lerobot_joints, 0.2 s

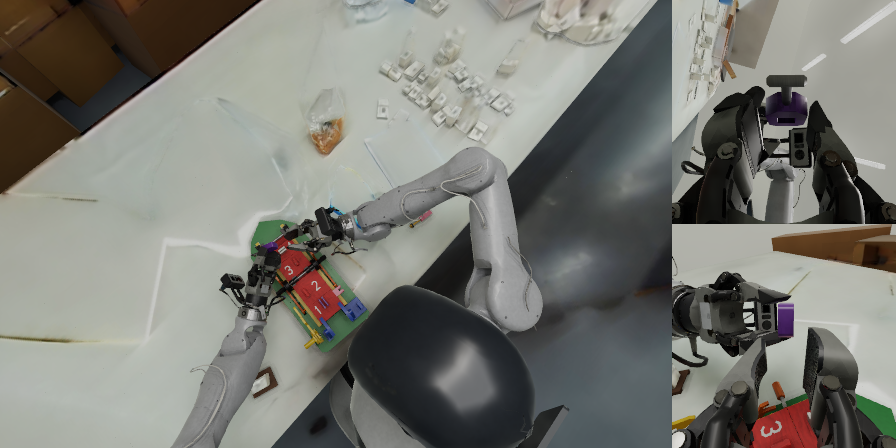R joints 20 -45 -53 -104 -1 -7 -51, 467 -49 248, 51 85 14, 86 -50 -11, 28. L joints -10 -52 42 -98 -116 -45 -20, 490 13 242, 52 -85 9, 28 27 92, 29. Camera 209 44 1186, 20 -22 -95, -74 -68 0
{"right_j1.pos": 20.1, "right_j2.pos": -45.1, "right_j3.pos": -52.8, "right_j4.pos": -104.5, "right_j5.pos": -1.1, "right_j6.pos": -6.5, "right_j7.pos": -51.4, "right_grip.pos": 23, "left_j1.pos": -10.4, "left_j2.pos": -51.7, "left_j3.pos": 42.0, "left_j4.pos": -97.8, "left_j5.pos": -116.0, "left_j6.pos": -45.0, "left_j7.pos": -20.5, "left_grip.pos": 24}

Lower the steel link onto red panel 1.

{"right_j1.pos": 19.6, "right_j2.pos": -46.0, "right_j3.pos": -52.2, "right_j4.pos": -104.2, "right_j5.pos": -0.6, "right_j6.pos": -5.4, "right_j7.pos": -51.6, "right_grip.pos": 23, "left_j1.pos": -10.3, "left_j2.pos": -51.7, "left_j3.pos": 42.0, "left_j4.pos": -97.7, "left_j5.pos": -115.9, "left_j6.pos": -45.0, "left_j7.pos": -20.5, "left_grip.pos": 0}
